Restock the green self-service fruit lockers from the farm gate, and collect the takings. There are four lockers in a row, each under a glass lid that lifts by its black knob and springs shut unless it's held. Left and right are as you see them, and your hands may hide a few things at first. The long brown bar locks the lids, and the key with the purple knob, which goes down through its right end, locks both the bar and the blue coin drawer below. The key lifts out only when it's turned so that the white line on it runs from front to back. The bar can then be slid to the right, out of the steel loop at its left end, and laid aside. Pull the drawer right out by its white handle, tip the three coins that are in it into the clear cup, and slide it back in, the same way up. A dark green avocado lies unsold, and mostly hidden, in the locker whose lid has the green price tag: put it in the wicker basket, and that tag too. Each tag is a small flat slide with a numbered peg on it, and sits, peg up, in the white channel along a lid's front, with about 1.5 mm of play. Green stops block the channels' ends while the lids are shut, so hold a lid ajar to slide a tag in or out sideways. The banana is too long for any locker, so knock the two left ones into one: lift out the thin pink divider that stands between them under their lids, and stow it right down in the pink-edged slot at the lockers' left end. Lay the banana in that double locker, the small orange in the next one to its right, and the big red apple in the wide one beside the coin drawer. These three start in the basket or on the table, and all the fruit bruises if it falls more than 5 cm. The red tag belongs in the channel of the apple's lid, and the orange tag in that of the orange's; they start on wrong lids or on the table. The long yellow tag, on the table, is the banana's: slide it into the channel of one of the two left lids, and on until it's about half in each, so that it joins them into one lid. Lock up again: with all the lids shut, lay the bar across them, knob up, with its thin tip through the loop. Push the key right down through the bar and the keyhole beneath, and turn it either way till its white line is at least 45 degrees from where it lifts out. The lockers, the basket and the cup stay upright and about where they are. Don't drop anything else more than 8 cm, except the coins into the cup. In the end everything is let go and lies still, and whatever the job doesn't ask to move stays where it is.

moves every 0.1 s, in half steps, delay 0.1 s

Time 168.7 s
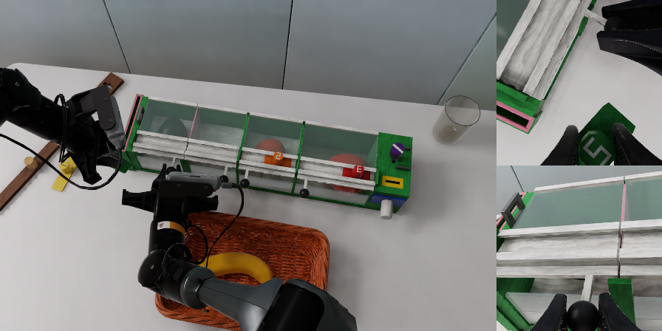C566 R463713346489538592597523502018 L443700343543590499532484406016

R500498500500500502520
R500498500500500502520
R500498500500500504512
hold
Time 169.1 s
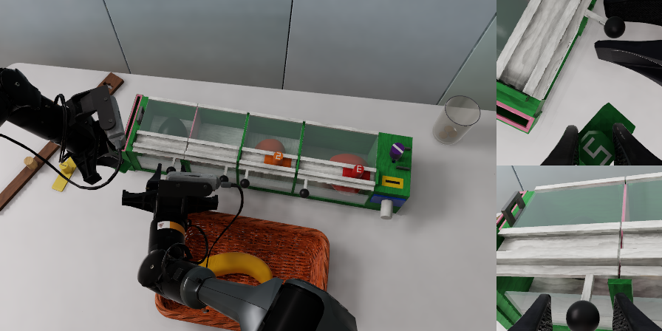C566 R463713346489538592598522502036 L443700343543590499532484406016

hold
hold
R505492487
R507484475
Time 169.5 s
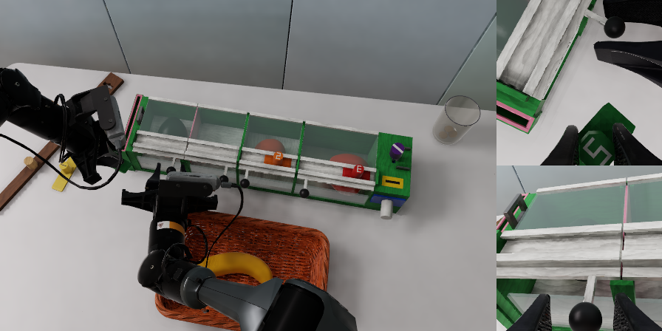C566 R463713346489538592597523502036 L443700343543590499532484406016

R521464459498504500500
R532444450
R533446458500506502500
R551450470500508502500 L507500493502504498500
